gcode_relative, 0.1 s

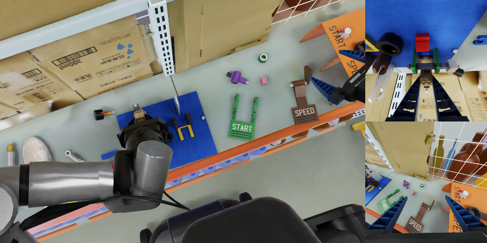R 338 -418 167, 75 30 -59, 37 -93 0, 101. L 393 69 61, 58 -1 -82, 2 100 0, 26. Camera 205 11 846, 18 -6 -98, -33 -94 0

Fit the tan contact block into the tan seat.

T2 G91 G1 X0.2 Y0.1 Z-0.8 A0.0 B0.0 C0.0 S0.0
